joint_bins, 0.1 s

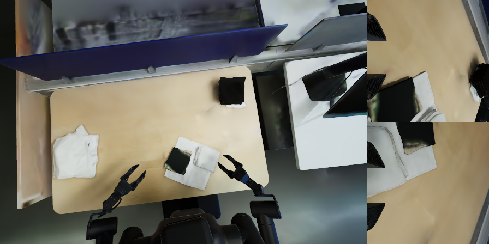R joints 65 -19 -32 -147 -10 20 45, 233 -255 154, 58 52 -63, 69 -73 2, 50. L joints 66 29 38 -148 19 22 -44, 239 248 182, 55 -59 -59, -73 -68 -1, 49. Camera 398 -36 1131, 10 0 -100, -12 -99 -1

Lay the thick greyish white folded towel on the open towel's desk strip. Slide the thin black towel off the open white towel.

132 127 131 131 133 116 130 115 127 132 126 131 125 124 125 115
